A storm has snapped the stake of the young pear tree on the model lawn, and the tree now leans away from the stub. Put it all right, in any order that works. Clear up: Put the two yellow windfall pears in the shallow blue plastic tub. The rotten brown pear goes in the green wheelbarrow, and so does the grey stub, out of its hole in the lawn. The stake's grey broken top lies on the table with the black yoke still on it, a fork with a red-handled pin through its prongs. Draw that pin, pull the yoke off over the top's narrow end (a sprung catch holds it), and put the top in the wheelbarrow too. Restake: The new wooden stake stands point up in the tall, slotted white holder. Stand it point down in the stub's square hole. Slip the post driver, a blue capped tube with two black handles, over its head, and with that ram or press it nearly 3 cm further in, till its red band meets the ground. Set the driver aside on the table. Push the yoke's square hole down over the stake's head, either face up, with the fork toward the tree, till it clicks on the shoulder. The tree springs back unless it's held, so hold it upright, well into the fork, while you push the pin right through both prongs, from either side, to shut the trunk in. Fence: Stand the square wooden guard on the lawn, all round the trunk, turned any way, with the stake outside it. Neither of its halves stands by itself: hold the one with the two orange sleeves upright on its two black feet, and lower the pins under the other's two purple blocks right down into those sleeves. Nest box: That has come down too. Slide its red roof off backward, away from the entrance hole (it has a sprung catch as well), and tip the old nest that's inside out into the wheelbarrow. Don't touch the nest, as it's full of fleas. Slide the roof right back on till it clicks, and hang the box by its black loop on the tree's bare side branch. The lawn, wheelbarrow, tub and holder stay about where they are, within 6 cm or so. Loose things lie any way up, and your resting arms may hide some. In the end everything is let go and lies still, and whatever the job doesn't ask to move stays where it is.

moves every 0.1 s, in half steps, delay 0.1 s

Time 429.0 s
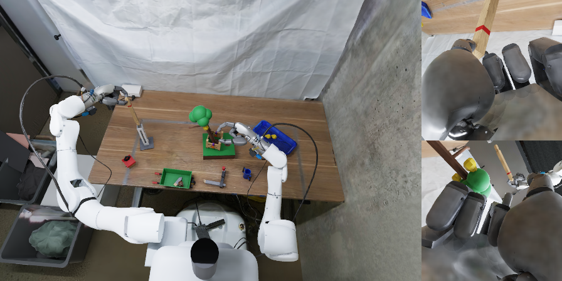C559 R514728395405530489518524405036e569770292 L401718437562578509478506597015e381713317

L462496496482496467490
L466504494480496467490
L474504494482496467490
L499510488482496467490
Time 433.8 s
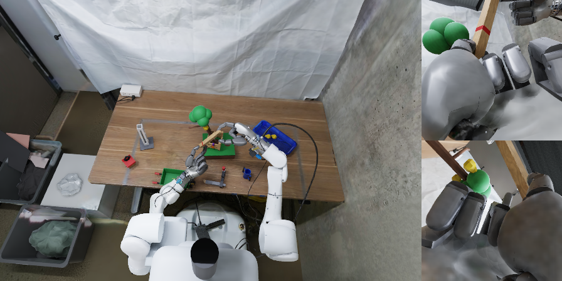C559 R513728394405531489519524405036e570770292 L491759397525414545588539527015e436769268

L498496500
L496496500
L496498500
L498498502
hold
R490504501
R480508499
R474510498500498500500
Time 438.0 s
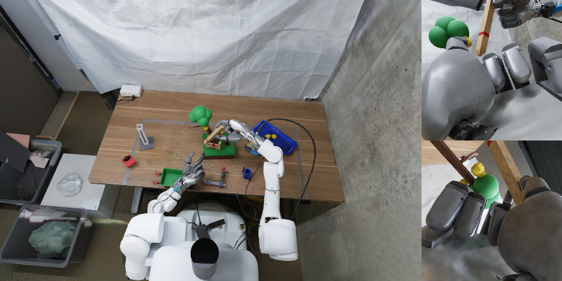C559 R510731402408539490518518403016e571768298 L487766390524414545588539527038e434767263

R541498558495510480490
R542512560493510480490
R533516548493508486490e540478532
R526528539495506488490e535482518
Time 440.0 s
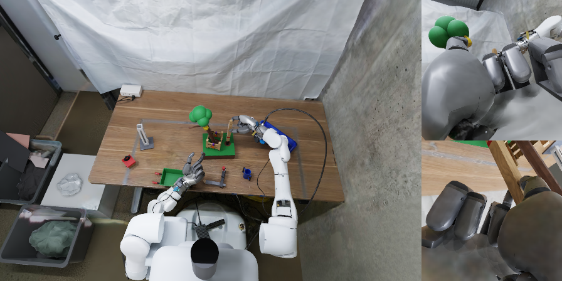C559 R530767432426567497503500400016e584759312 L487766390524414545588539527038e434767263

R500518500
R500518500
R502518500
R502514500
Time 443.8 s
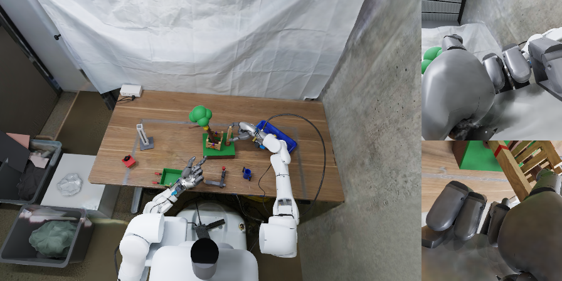C559 R533785432426567492507497400063e586758313 L491756378543414526580550533054e428764257

R524502507 L513482475517502515500
R524500507 L523492477521502523500
R521498509 L531498482525504525500
R512494507 L535508490527504524500
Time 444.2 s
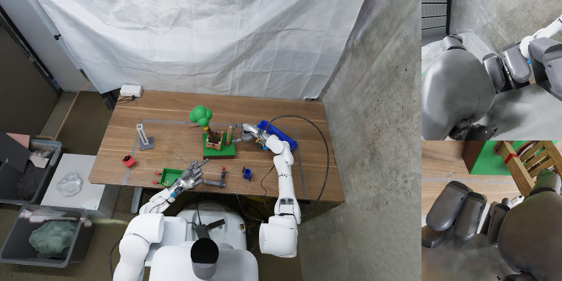C559 R538787432426567492507496400063e587757314 L494754372556418514573557539054e424762255

R504488506 L538514498527504524500
R502490506 L538516500525504525500
R504490506 L538516498525506523500
R504490506 L538514498525506523500
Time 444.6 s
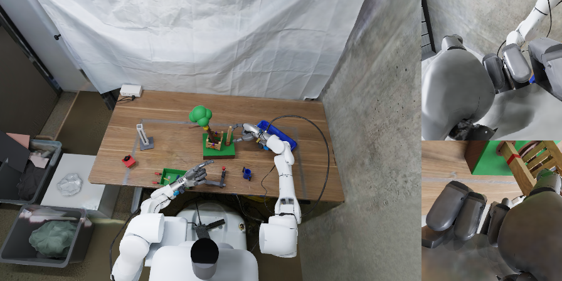C559 R538787432426567493507497400063e587757314 L501758371571430497563561548054e422763260

R502492504 L538516498525504525500
R502496502 L540514498527504524500
L540514496527506524500
L540514496525506525500
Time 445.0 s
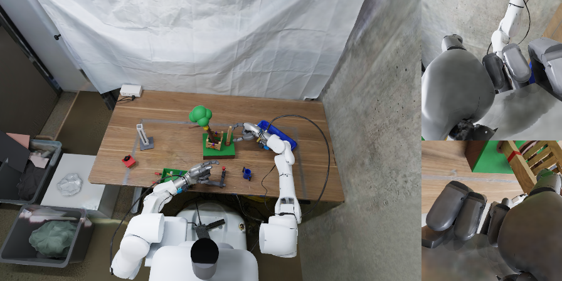C559 R539787433426567493507497400063e588757314 L509762371583446483552562558054e420764265

L538514496525504525500
L540512496527504522500
L542512496527506522500
L542512496525506525500
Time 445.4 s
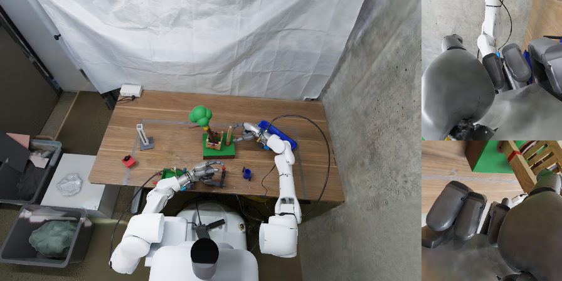C559 R539786433426567493507497400063e588757314 L516767370590467473543560568054e418764270

L540512496525506525500
L542510494527506522500
L542512496527506524500
L542512494527506524500
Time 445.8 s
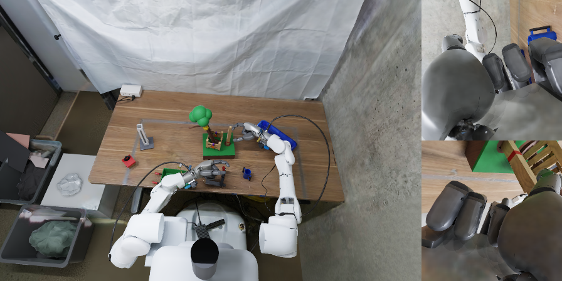C559 R539786433426567493507497400063e588757314 L523772370593491466534554577054e416764276

L542510494527506522500
L544510491525506523500
L544510491525506525500
L544510491525506525500
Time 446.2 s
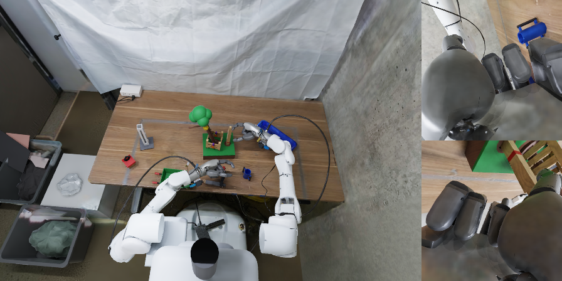C559 R539786433426567493507497400063e588757314 L530776370592515463527544586054e415764282

L544512491525506523500
L545512489525506523500
L545514489525506525500
L545512487525508525500
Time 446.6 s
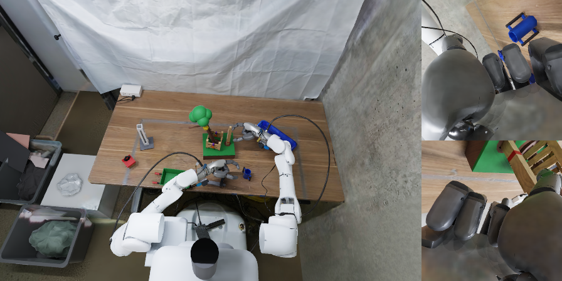C559 R539786433426567493507497400063e588757314 L538780370586539466522532592054e415764288

L542520498525508525500
L541528508525508525500
L531540524523506523500
L528548534521506521500
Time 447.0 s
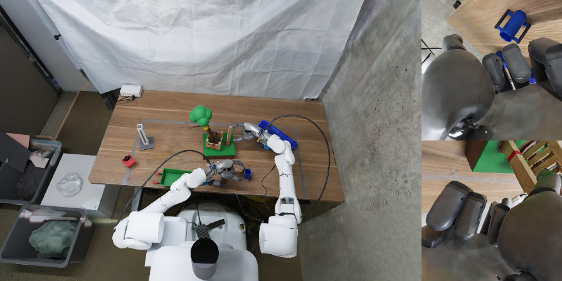C559 R539786433426567493507497400063e588757314 L544786372575560472521518596054e417765297

L518540529515504515500
L517534525513504513500
L515532525515504513500
L515530523513504511500
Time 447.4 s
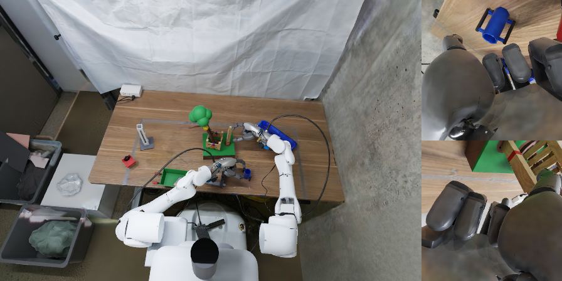C559 R539786433426567493507497400063e588757314 L547794379567571479521510597054e420764305

L515524517511504509500
L511514509506502506500
L510510507504502504500
L508512508504502506500
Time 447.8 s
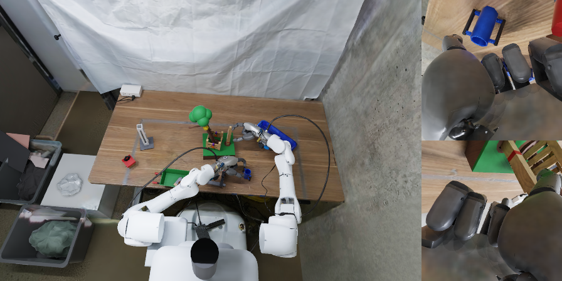C559 R539786433426567493507497400063e588757314 L548799382562577483522505597054e422764309

L509512510504502506500
L508510508504502504500
L506510506504500504500
L506510506504502504500
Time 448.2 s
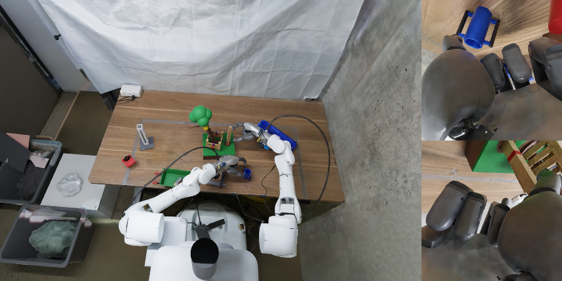C559 R539786433426567493507497400063e588757314 L549801385559580485522502597054e423764311

L508508504504502502500
L506504504
L506500498
L506498496
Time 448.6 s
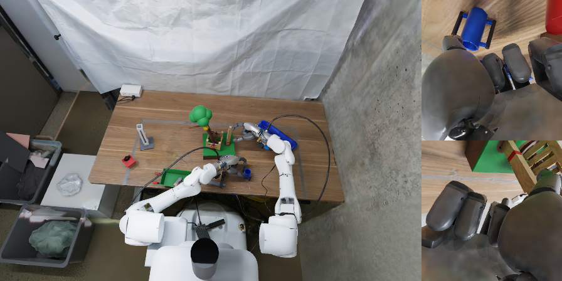C559 R539786433426567493507497400063e588757314 L549803386557581486522500597054e424764312

L506498496
L506498496
L504498498
hold
hold
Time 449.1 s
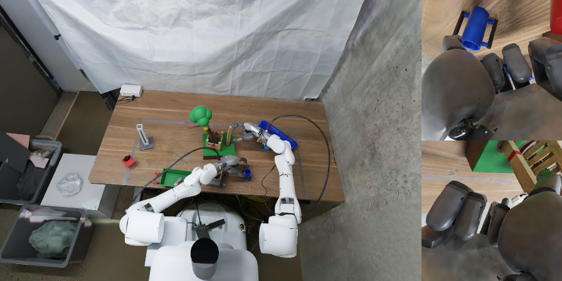C559 R539786433426567493507497400063e588757314 L550803386557581486523500597055e425764312

hold
L504506498
L508510498
L510516497
L512518497
L512520497
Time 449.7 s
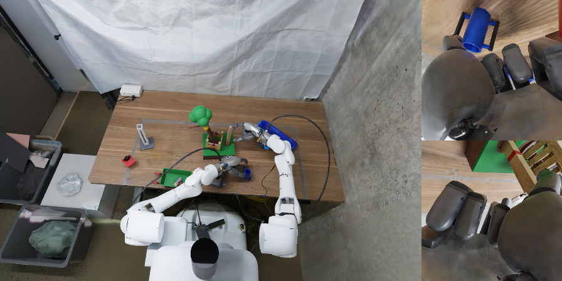C559 R539786433426567493507497400063e588757314 L552805385558581486523500597055e426764312

L512518495
L508512498
L506510498
L508510500
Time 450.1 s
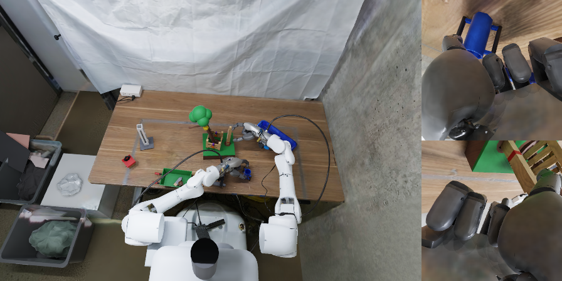C559 R539786433426567493507497400063e588757314 L554808385558581486523500597055e428765312

L508514498
L508514498
L508514498
L506508498
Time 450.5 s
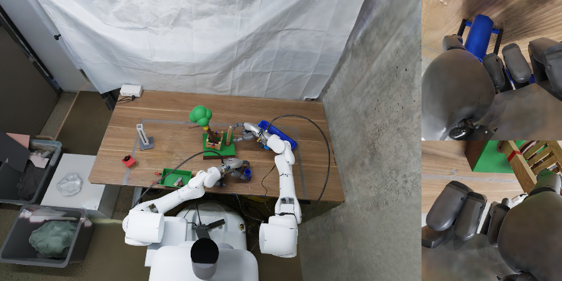C559 R539786433426567493507497400063e588757314 L555810384558581486523500597055e429765312

L502504498
hold
L500500500500498500460
L500500500500498500460
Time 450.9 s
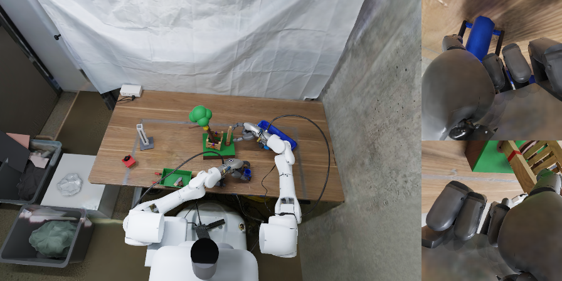C559 R539786433426567493507497400063e588757314 L556811384557581486523500597043e429766312

L500500498500500500469
L500500498500500500471
L500500500500500500471
L500500500500500500471
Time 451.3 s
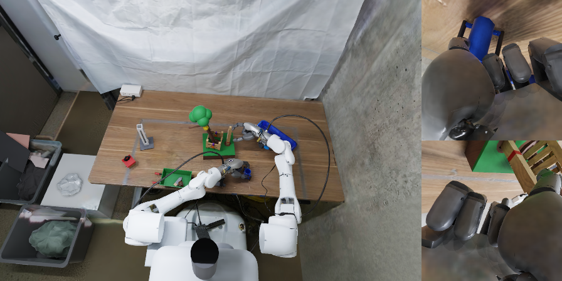C559 R539786433426567493507497400063e588756315 L556811384558581487522500597032e430766312

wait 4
R511494489494498506493 L500486500
R523490481487494513493 L500472500
R540488472479494519500 L500450502
R550482467475492523500 L500436504
R552482465475492525500 L482428509510498491490
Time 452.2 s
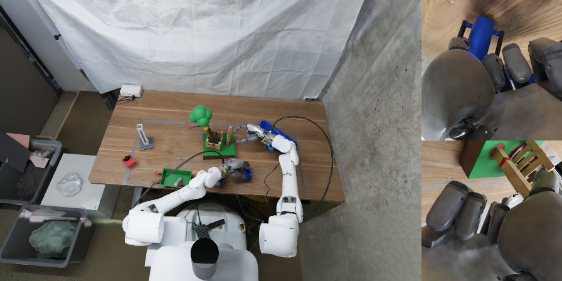C559 R543784427420557483513488402059e589755316 L555806383557581485523502597032e428765311

R550482469477494523500 L465428510513498487490
R533488480485496515500 L466454508508498492490
R529490484487496513500 L462456506509500489490
R529488478485494517500e523478513 L452448505513500485490
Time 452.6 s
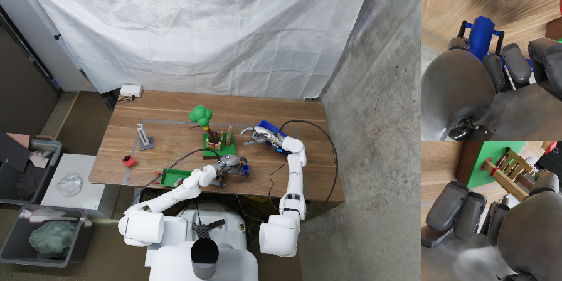C559 R551781421414542472520477405059e592752319 L550796384562578490522495597032e421764309

R535488478483496517500e527474512 L440448509515498485490
R535496474481494513500 L442448507515498483490
R532494472481492517500 L442446507515498483490
R531490474483494517500 L442450507513498485490
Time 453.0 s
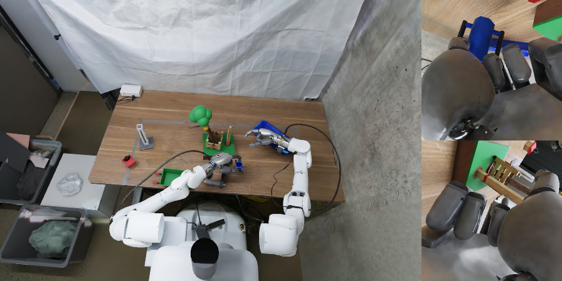C559 R557778416411528464527469409058e596748321 L539786384570571497520483596032e411760304

R523486485483498515500e518484505 L440450507515498485490
R515486487481500513500e522490493 L440448507515498485490
R511498485478500509500 L440450507515498485490
R499498488476504507500 L438454506515500483490
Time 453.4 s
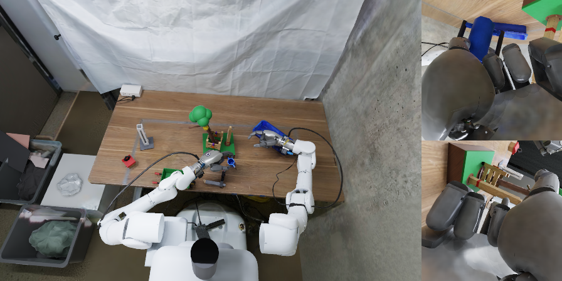C559 R562774413409513461532462413058e598745322 L528777385577564504517473595032e401754298

R490496495474506505500 L434460506517500483490
R488496495476506505500 L432468510515498485490
R488496495476508505500e532498464 L430472508515498483490
R488496495476510505500e536492464 L426472508517498483490
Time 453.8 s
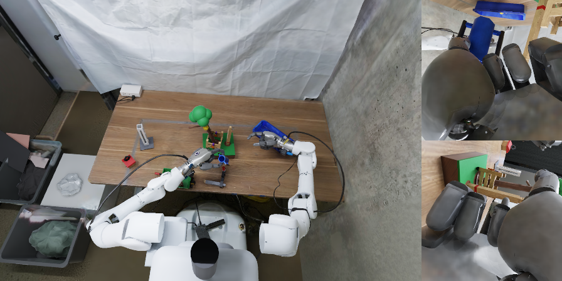C559 R560772413407501464530450419058e601746317 L516769385584553510513461591032e394748295

R487506489474506501500 L426478508515498483490
R485506489474506501500 L428478510515498483490
R486498495474506503500 L428476508517498483490
R486494495476506505500 L428474510517496483490
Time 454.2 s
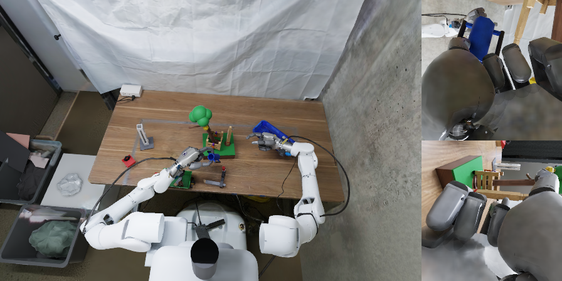C559 R558771413405493470527437427058e606745311 L503764385590540516507449586032e391745293

R484490499472510506500 L428476510515498483490
R482490499466512508500e519490481 L430476510515498483490
R482488497464512508500e517490485 L457484511509498489490
R482494495464510506500 L483490511
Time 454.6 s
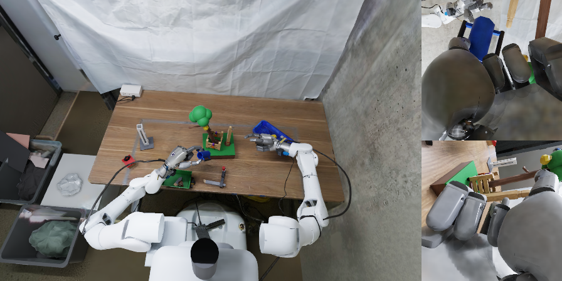C559 R555768414403482481526425439058e609745308 L490760386594528520501441580032e391745293

R480490495466512508500 L498492504
R482484499466512508500 L498492504
R480484497464512508500 L498492502
R478484499466512508500 L498492502
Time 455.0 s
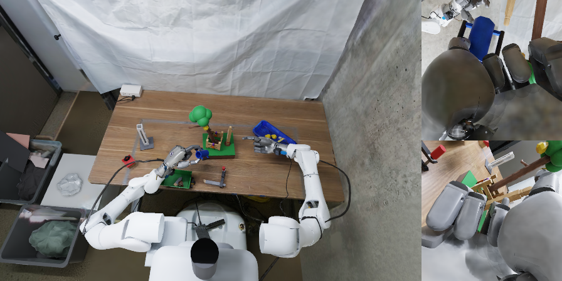C559 R552766413403475495525413458058e609744307 L489760386594527521500440580032e391745294

R478480501469512510500 L498492502
R480478503467512510500 L500494502
R468482494473512516500e474522505
R455484487479512519500e465538488
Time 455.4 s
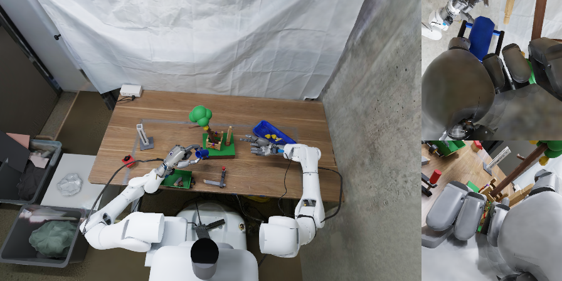C559 R548764414405470511527407477058e605748308 L489759387594527521499440580032e391745294

R444508469487510523500
R436516462496508526500
R436520460499508526500
R438522460499508526500e478536427
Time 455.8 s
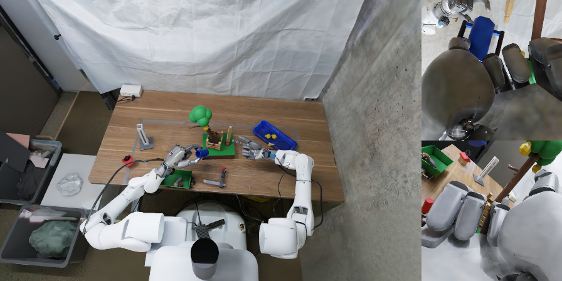C559 R537763409412457519540410480058e598756302 L489759387594527521499440580032e391745294

R435522458499508526500e486528423
R435536452495506522500
R431534452495506522500
R429524454499508526500
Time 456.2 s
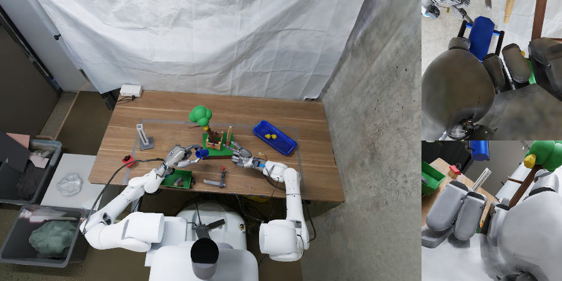C559 R526766403422443524553418477058e592763289 L489759387594527521499440580032e391745294

R429522454499508526500
R431524454498506526500e453520441
R438518460497506524500e457514450
R444518465499504518500
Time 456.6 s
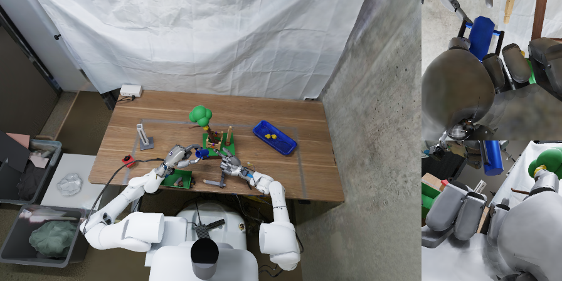C559 R514769395434430527564429472058e582768278 L489759387594527521499440580032e391745294

R454514471499504516500
R471510480499502510500
R475510483498502508500
R477508487498502508500
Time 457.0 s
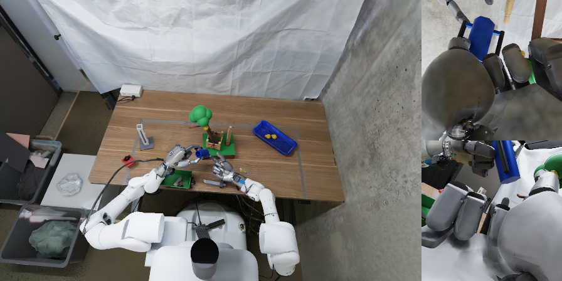C559 R506770391441424529570435470058e576769272 L489759387594527521499440580032e391745294

R475508485498502508500
R479508487498502506500
R483506487498502506500
R483506489500500506500
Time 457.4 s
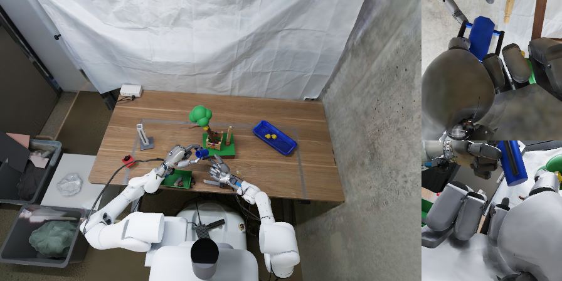C559 R503771389445422530572438469058e573770270 L489759387594527521499440580032e391745294

R483506489500500506500
R483506491498500506500
R490502493
R494504496
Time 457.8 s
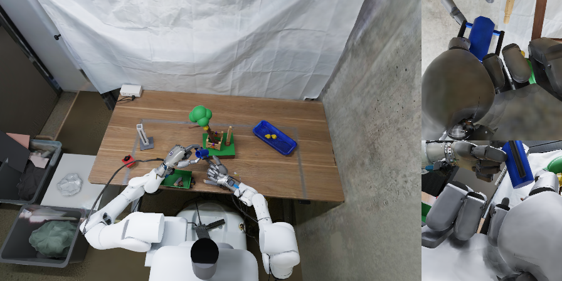C559 R501772388448420530574440469058e572770269 L489759387594527521499440580032e391745294

R496502498
R496502498
R496500498
R496500498
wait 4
R494492502
R488482507
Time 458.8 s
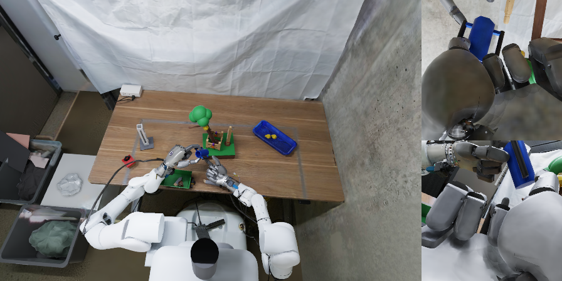C559 R500772388448420531574440469058e571770269 L489759387594527521499440580032e391745294

R482470509500500502500
R481464511500498504500
R481466511
R483470511
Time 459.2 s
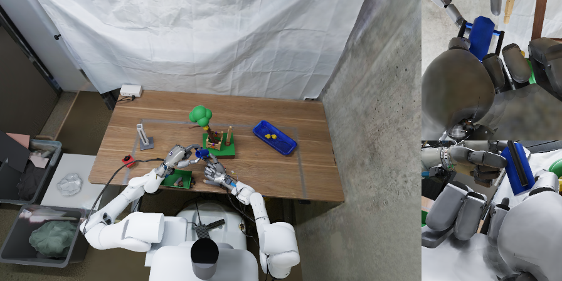C559 R497768389449420531575441470058e569771269 L489759387594527521499440580032e391745294

R490480507
R496488502
R500496500500500502460
R500496500500500502460
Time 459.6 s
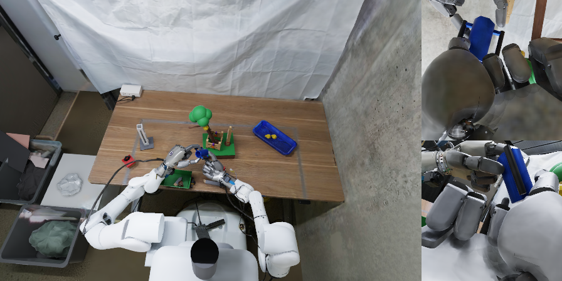C559 R495765390450419531575441470046e568771270 L489759387594527521499440580032e391745294

R500498500500500500470
R500498500500500500469
R500498500500500500469
hold
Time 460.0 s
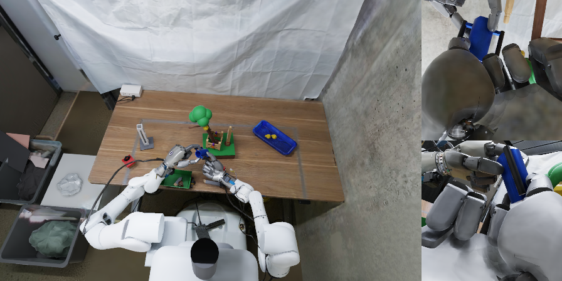C559 R495765390450419531575442470033e568771270 L489759387594527521499440580032e391745294

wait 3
L500502500500500500528
L500502500500500500528
L492494492500500500523
L483488487
L475480481
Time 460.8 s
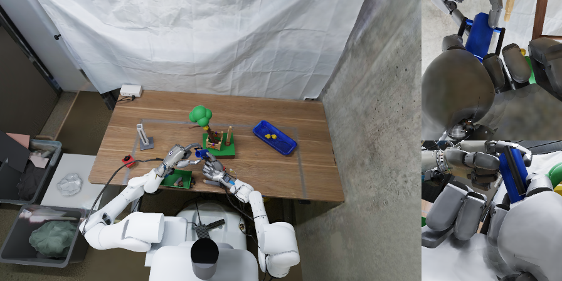C559 R495765390450419531575441470033e568771270 L488757386594526521499439580054e390744293

L471478478
R520496503508498494490 L473482480
R540494506515498487490 L477484481
R565494512523500479490 L487492487
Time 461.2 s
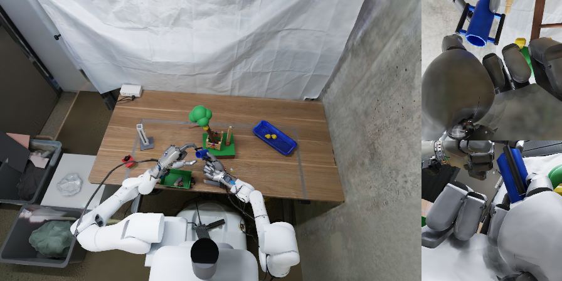C559 R497764390448419528575441469033e570771271 L483752383594526521499439579054e386738291

R577492516527500476490 L496500494e501502486
R559494513519500483490 L500506498e505510488
R557494517519500481490 L496504500
R561492515525498477490 L496506502
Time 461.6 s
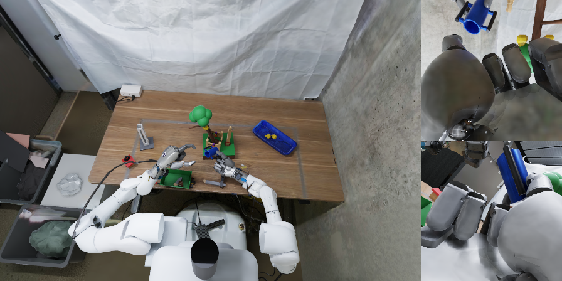C559 R508763392437424516567437461033e580769275 L482751381594526521499439579054e385737289

R562486527530500472490 L498506500
R548482533530500472490 L500504500
R534480534530500472490
R532478534530500472490
